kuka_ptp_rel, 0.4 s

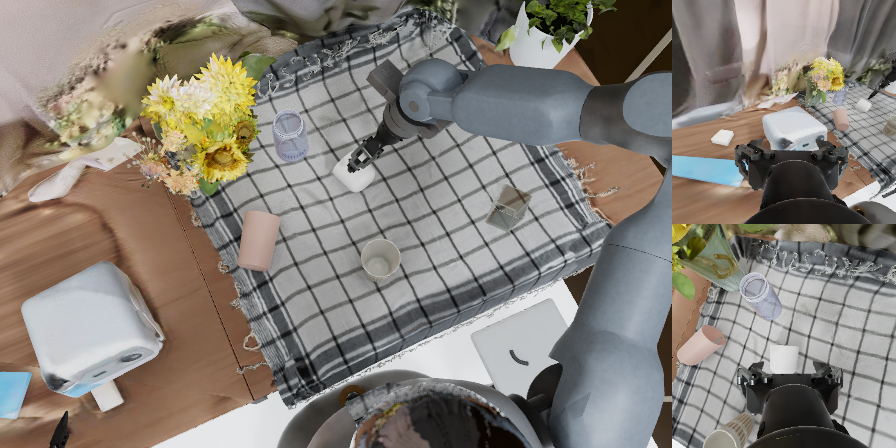R joints 50 46 -106 89 127 -41 7, 535 -201 90, 16 26 -95, 36 -91 -19, 95. L joints 151 -49 -114 -121 -65 21 43, 295 456 261, 75 -31 -58, -37 -93 3, 103. Camera 113 48 1184, 28 -12 -95, -40 -92 0

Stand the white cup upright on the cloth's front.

R: PTP_REL {A1 7.76, A2 22.11, A3 -15.25, A4 -5.11, A5 22.81, A6 -0.02, A7 3.83}
R: GRIP(93.9)
L: GRIP(103.1)
